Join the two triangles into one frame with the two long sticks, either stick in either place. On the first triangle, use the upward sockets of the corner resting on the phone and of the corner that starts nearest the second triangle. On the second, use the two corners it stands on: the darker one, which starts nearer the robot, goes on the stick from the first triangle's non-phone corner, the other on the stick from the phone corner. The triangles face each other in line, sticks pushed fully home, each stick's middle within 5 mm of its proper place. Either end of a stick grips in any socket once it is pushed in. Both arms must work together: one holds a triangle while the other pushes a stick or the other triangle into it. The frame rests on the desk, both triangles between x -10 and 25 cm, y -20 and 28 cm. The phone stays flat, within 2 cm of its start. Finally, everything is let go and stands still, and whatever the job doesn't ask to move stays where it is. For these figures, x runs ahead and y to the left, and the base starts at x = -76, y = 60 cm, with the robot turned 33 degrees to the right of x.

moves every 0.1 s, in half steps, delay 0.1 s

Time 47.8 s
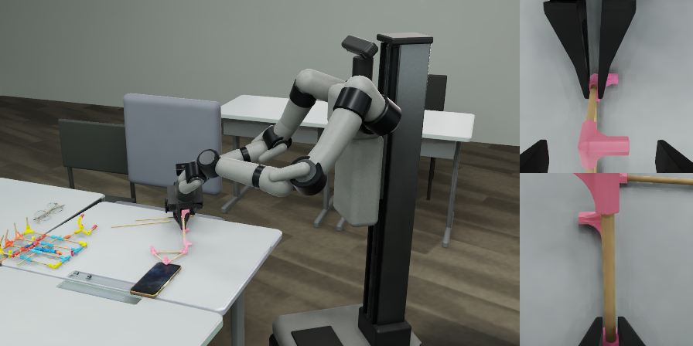C520 R438701675515550415402500482007e514647742 L441683668490582556598500518052e529630606

L498506508
L498508508
L500510508
L500506506
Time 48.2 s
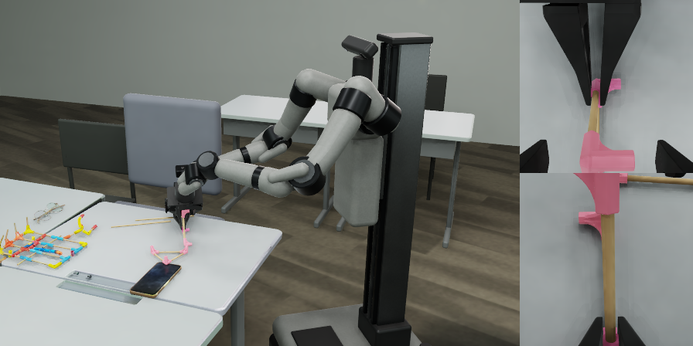C520 R438701675515550415402500482007e514647742 L441685669490582556598500518052e528631607

hold
hold
hold
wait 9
L498498500500498500460
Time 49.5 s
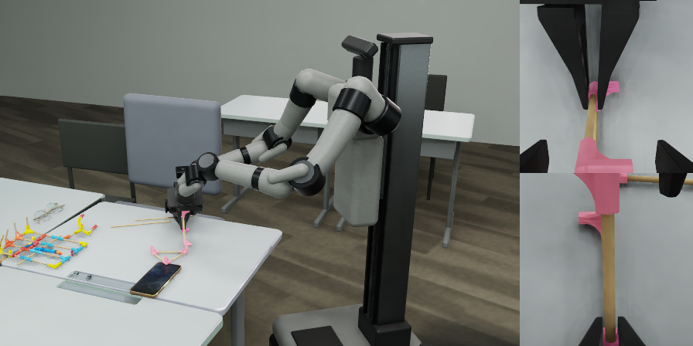C520 R438701675515550415402500482007e514647742 L441686670490582556598500518052e528632608

L500498500500498500460
L500498500500500500462
L500498498500500500478
L502498500500500500478
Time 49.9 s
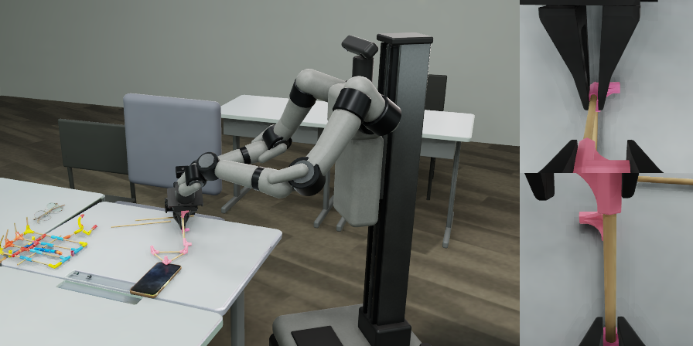C520 R438701675515550415402500482007e514647742 L441686670490582556598500518023e528632608

L502500499500500500478
L500500498
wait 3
R500498500500500500526
R500496500500500502526
R500498498500500500521
hold
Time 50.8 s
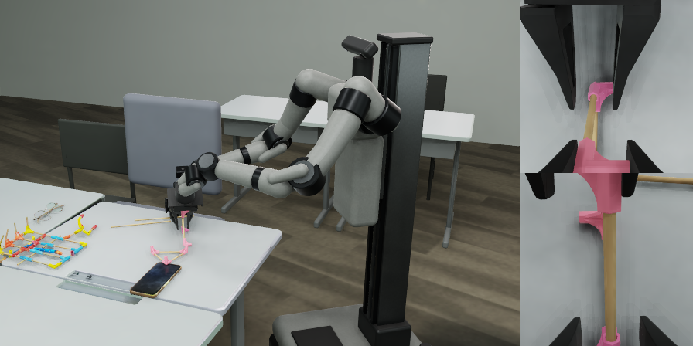C520 R438701676515550415402500482030e514647742 L441686670490582556598500518023e528632608

hold
R500496498
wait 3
R498490510
R495484521
R490476541500502500500
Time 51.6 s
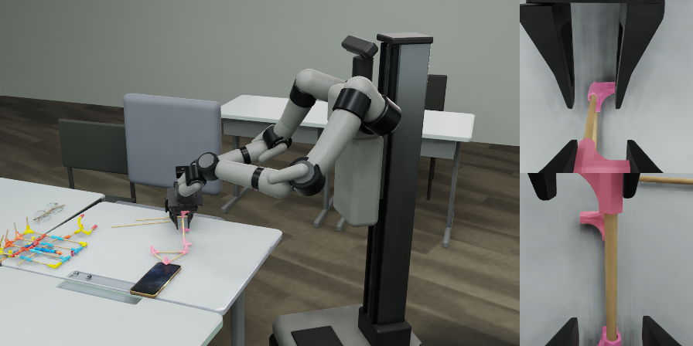C520 R438700676515550415402500482031e514647743 L441686670490582556598500518023e528632608

R489470553500504500500
R484472550500518502500 L500494500
R484484539502530500500 L500490500500498500490
R489500528502538499500 L492488498500486500490
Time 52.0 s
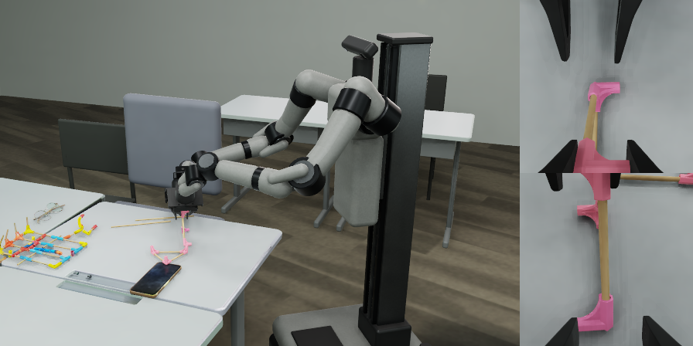C520 R436695683509550414401499489031e516645749 L441686670489582556598500518023e528632608

R489504528501540496500 L483484496500476500490
R487502528500540498500 L478488499500468500490
R485500527502540499500 L474490498500462500490
R486500523502542499496 L474490504502462500490
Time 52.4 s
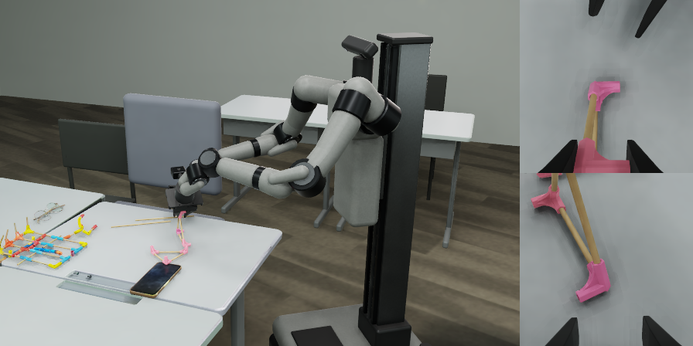C520 R433695687486550415401500516031e524647756 L438685667479583552593501536023e528633609

R485498525502542499500 L474492504504464499490
R486500523500540498495 L474490504504462499490
R486500523500540498500 L474490504502462500490
R486498523500540498500e523512506 L475490508502462500490
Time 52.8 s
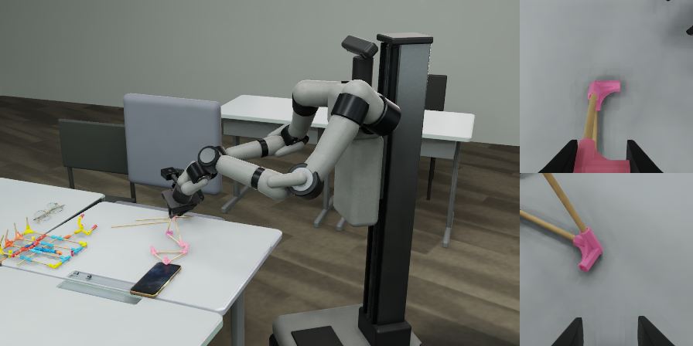C520 R430695691463552423410501544026e530650759 L432686666466583544580501560023e528638614

R486496521500540500500e523514499 L474490506504462501490
R486496523502540500500 L472490503504464501490
R486498523502542499500 L473492501502464500490
R487496517499542498500 L483500504500474500490
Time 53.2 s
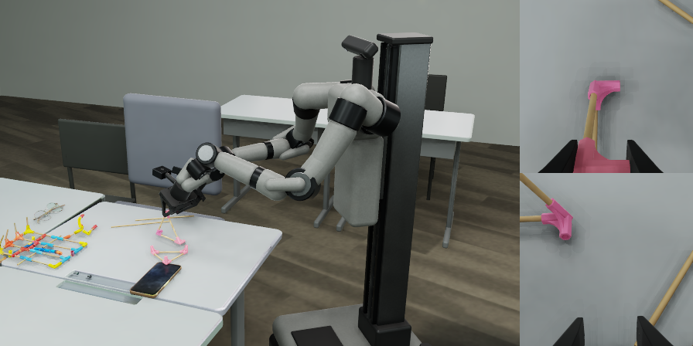C520 R427695696443553437426500567026e535654759 L427684666454582534561501579023e527643623

R485494519498540500500 L490508508502484500490
R485494519500540500495 L495510503502492499490
R487496519500540500495 L498508500
R487494517498542500500 L500506500
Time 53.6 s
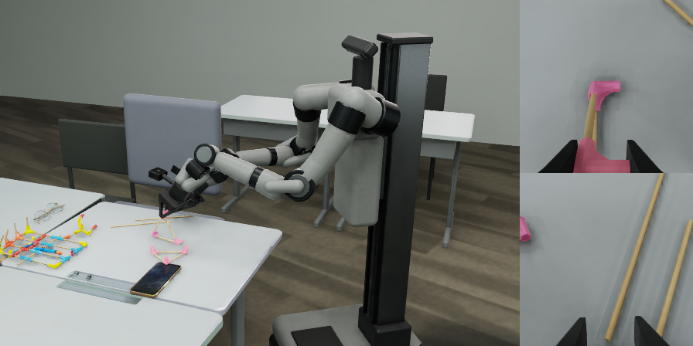C520 R425695699428554456448499585022e538660753 L425685666450582530552501585023e526645629

R487494519499540498500 L502506500
R491494510498524500500 L502506500
R491494512498520500500e511526449 L502504500
R489498518500526500500e512530435 L501504502
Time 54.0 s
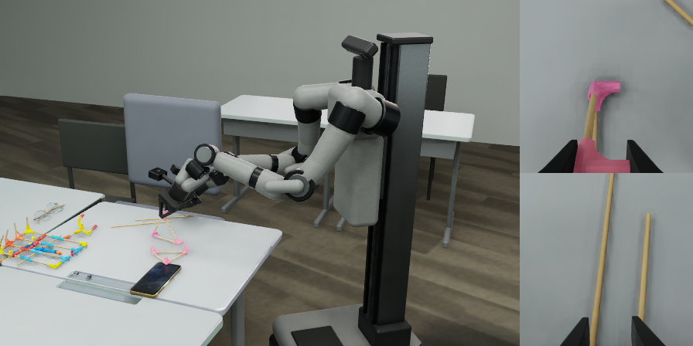C520 R423695702421554472467500594021e539665744 L425686666450582530552501585023e526645629

R493502511498524500500 L501504502
R496506507500516500500 L502504500
R498512510502510500500e510512461 L502504500
R498514510502506499500e513514458 L502504500
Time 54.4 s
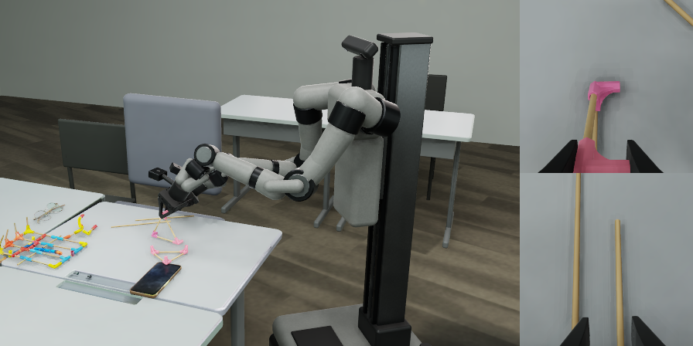C520 R421694704417553483480500598021e540669735 L425686666450582530552501585023e526645629

R502510500
R499502506
R498500508
R498498508
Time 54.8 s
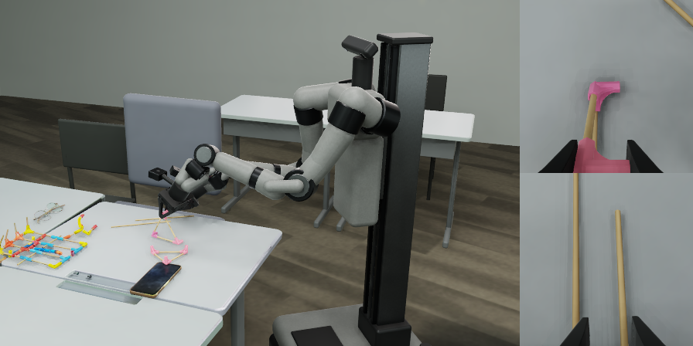C520 R422696703417554484481500598021e542671731 L425686666450582530552501585023e526645629

R498498508
R498498508
R499498504
hold
hold
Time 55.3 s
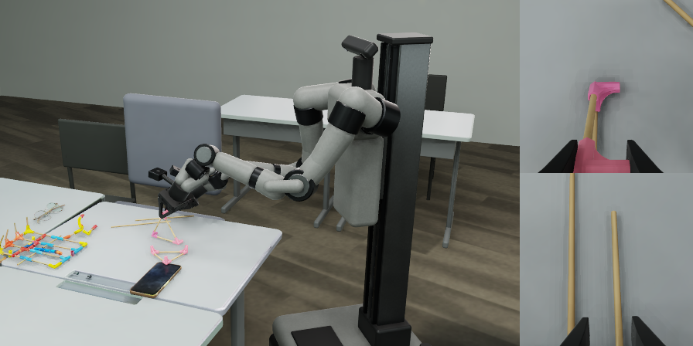C520 R421696704417554484481500598021e542671731 L425686666450582530552501585023e526645629

R492502500
R485506501
R471512499
R464510497e477496469
R472504497e483498467
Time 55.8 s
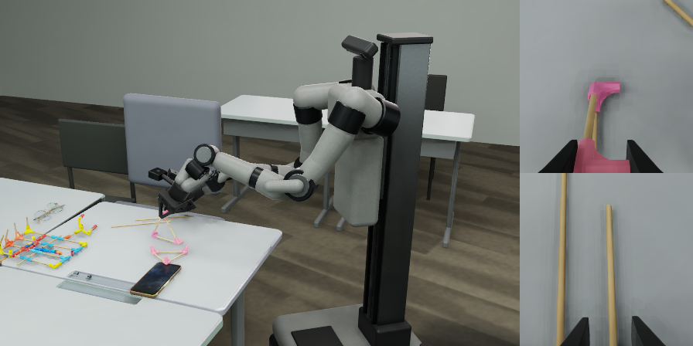C520 R418700705418555485481499598021e540670729 L424686666450582530552501585023e526645629

R479504495
R481508495
R482508498
R488502497
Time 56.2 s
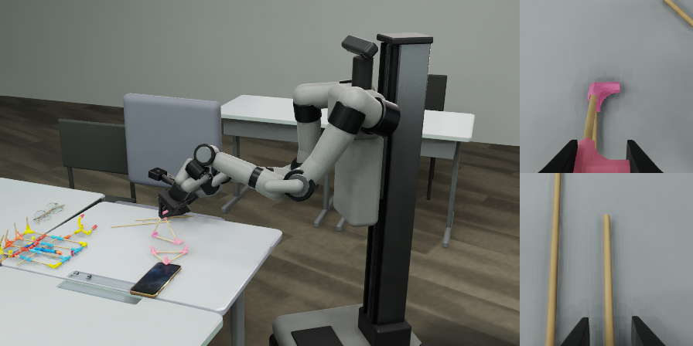C520 R414702704418555485482500598021e537670725 L424686666450582530552501585023e526645629

R490502498
R492506498
R492510498e498500483
R494506499e500500482
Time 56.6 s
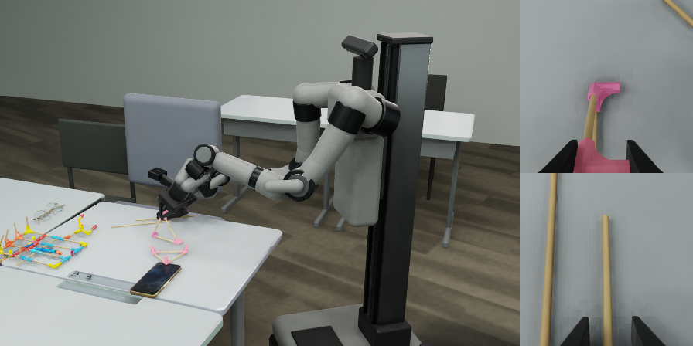C520 R413704704418555485482499598021e535669725 L424686666450582530552501585023e526645629

R499510498
R500506498
R502506499
R502504499
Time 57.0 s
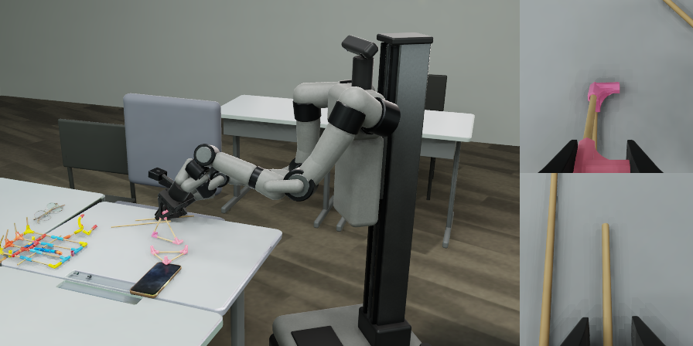C520 R412704704417554485482499598021e535669723 L424686666450582530552501585023e526645629

R502504499
R502504500
R502504499
R502504499
hold
R502502500500500500480
R502502499500500500480
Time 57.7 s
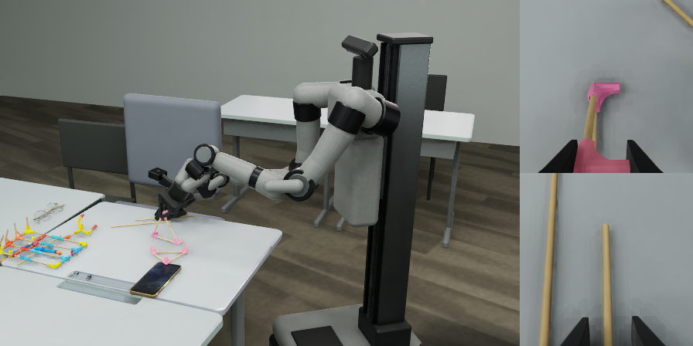C520 R411704703417553485481500598014e535669722 L424686666450582530552501585023e526645629

R501502502500502500493
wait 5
R502494500
R502486500
R510476494500494498498
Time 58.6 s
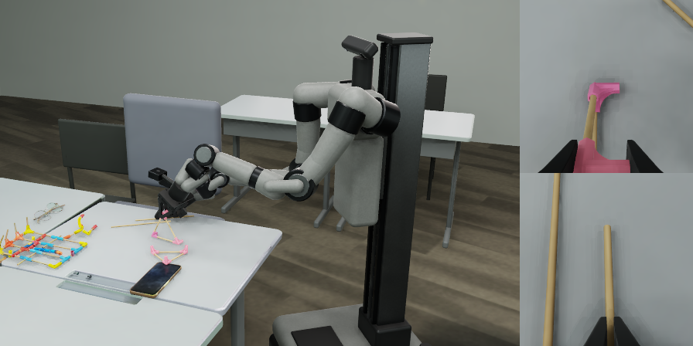C520 R412704703417553484482500598003e536670723 L424686667450582530552501585023e526645629

R515464489500490500498
R532470477500478502498
R547476460497466503498
R561490453500462502498
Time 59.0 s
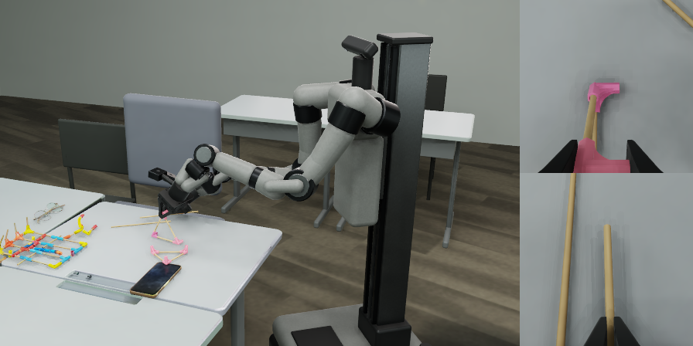C520 R417701702419554478473499596003e539670727 L424686667450582530552501585023e526645629

R564494458500462500498
R561488453500460502498
R561486455500460502498
R561488453500460502498
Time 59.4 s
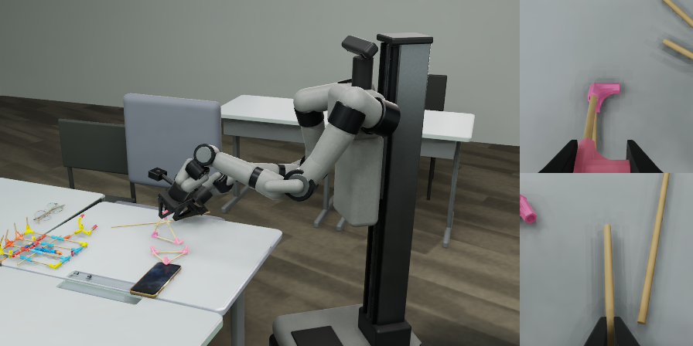C520 R429702694428555458450499586003e546670737 L424686667450582530552501585023e526645629

R563486454500460502498
R562486451498462501498
R557486454498464501498
R539486466498474501498
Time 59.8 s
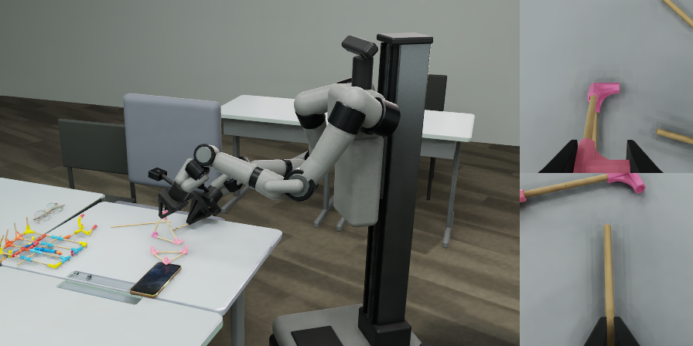C520 R442702686441556442430499571003e551668746 L424686667450581530552501585023e526645629

R531486473497478503498
R530484470497480503498
R530486470498480501498
R523484475498484501498
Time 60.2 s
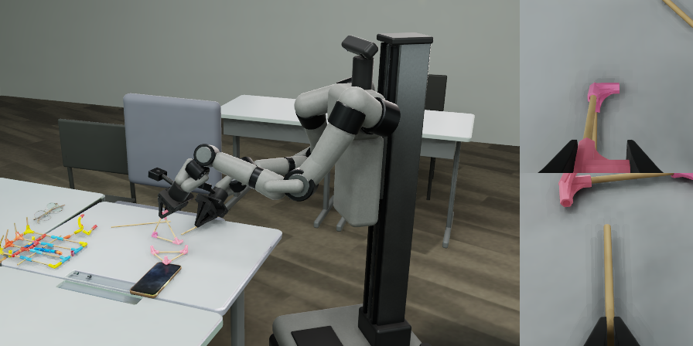C520 R448702683449555434421499561003e552666751 L424686667450581530552501585023e526645629

R517482480498486501498
R512484476498488501498
R508488475498488501498
R506488475497488503498
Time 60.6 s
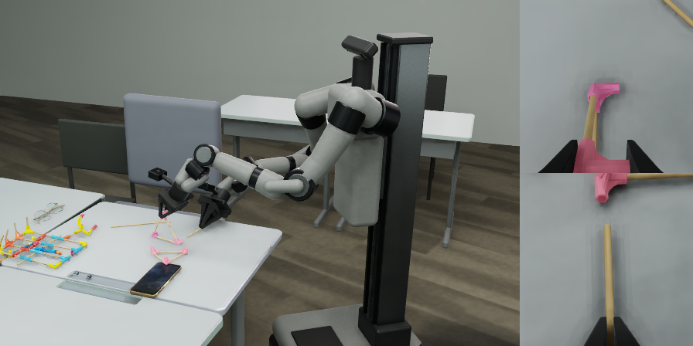C520 R452702680454556431417500555003e552665752 L424686667450581530552501585023e526645629

R494488482499492504498
R489490485500494502498e478490505
R490488489e482490506
R492482492
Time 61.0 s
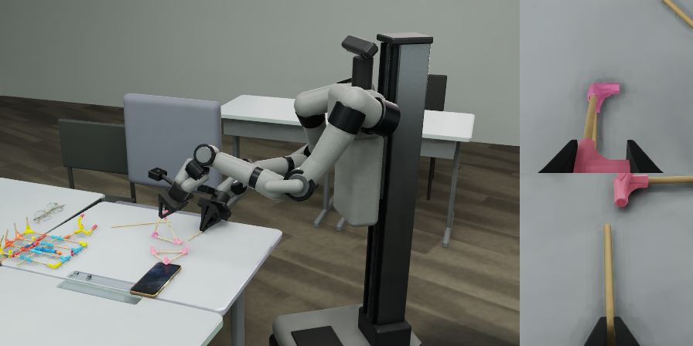C520 R452703677457556429415501552003e550664752 L424686667450581530552501585023e526645629

R498484491
R498484491
R498484491
R498484491
R498486493
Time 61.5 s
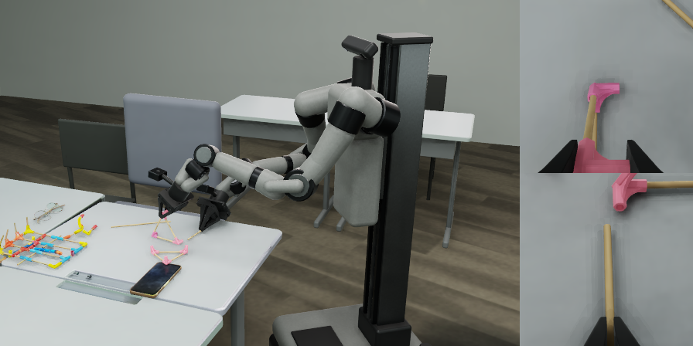C520 R451703677457555429414500552003e549664753 L424686667450581530552501585023e526645629

R499492496
R500494498
R500496498
R500496498
R500496500
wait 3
R494500499
R489502495
R491502496
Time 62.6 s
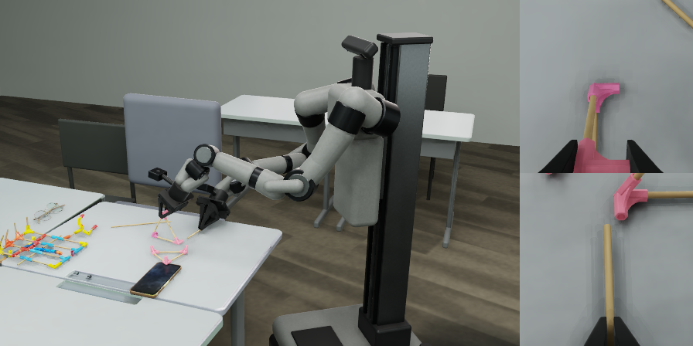C520 R451702676457555428414500551003e548664753 L424686667450581530552501585023e526645629

R491504496
R489506493
R489504495
R492500500
